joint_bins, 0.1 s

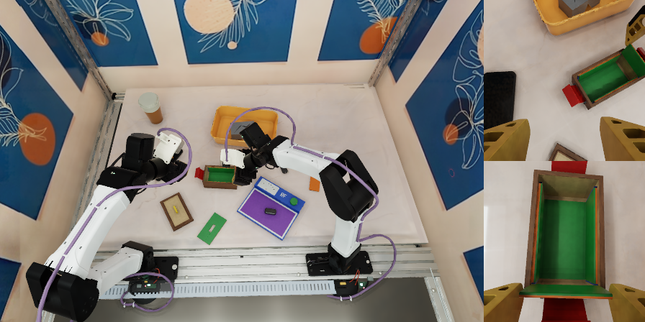R joints 40 105 71 -27 -21 -43, 302 14 83, 12 56 -82, 99 -7 9, 59. L joints -17 58 52 -40 11 11, 274 192 200, 59 -38 -71, -53 -85 0, 51. Camera -172 -12 961, 51 0 -86, -2 -100 -2

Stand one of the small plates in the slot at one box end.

128 128 128 128 128 128 135 128 128 128 128 128 128 140
